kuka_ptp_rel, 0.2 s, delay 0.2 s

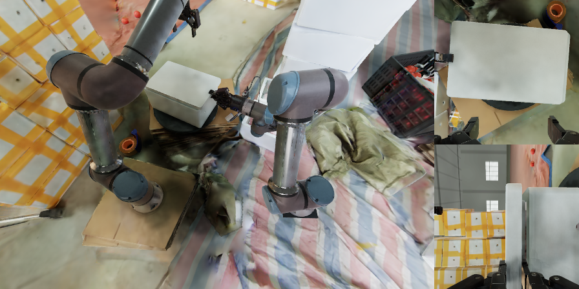R joints 100 -57 127 -247 -36 268, 455 66 385, 43 90 -4, -2 -3 -100, 20. L joints 61 -67 44 -67 -90 -6, 616 187 583, 0 0 -100, 37 93 0, 87. Camera -181 33 1061, 47 0 -88, 2 -100 1

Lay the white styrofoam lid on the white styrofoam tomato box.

R: GRIP(33.7)
L: GRIP(87.1)
